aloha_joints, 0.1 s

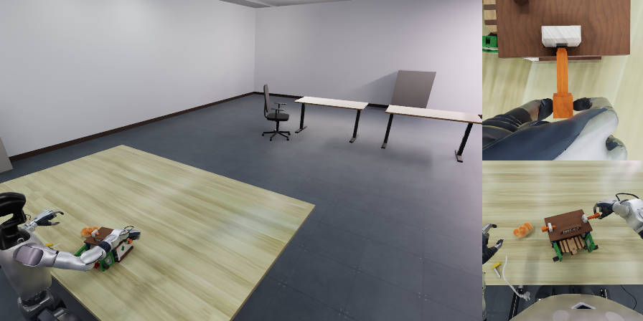R joints -51 -43 40 27 -28 -4 30, 399 -141 119, -7 26 -96, 96 27 0, 17, tips -6 80 132, -3 111 131, -12 81 87, -26 81 86, -39 85 77. L joints 28 15 34 -34 48 -21 -2, 241 247 215, 76 -25 -61, 65 15 75, 41, tips 0 71 135, 0 126 135, 12 82 88, 27 82 88, 40 85 79. Camera -206 -1270 1109, 76 50 -41, 55 -84 0
[0.485, 0.263, 0.586, -0.598, 0.845, -0.372, -0.036, 0.45, 0.000, 0.071, 0.135, 0.000, 0.126, 0.135, 0.012, 0.082, 0.088, 0.027, 0.082, 0.088, 0.040, 0.085, 0.079, -0.894, -0.753, 0.706, 0.480, -0.494, -0.069, 0.521, 0.18, -0.006, 0.080, 0.132, -0.003, 0.111, 0.131, -0.012, 0.081, 0.087, -0.026, 0.081, 0.086, -0.039, 0.085, 0.077]

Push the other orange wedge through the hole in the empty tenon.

[0.485, 0.263, 0.586, -0.598, 0.845, -0.372, -0.036, 0.49, 0.000, 0.071, 0.135, 0.000, 0.126, 0.135, 0.012, 0.082, 0.088, 0.027, 0.082, 0.088, 0.040, 0.086, 0.079, -0.884, -0.740, 0.707, 0.422, -0.500, -0.003, 0.546, 0.11, -0.006, 0.080, 0.132, -0.003, 0.111, 0.131, -0.011, 0.081, 0.086, -0.026, 0.081, 0.086, -0.039, 0.085, 0.077]
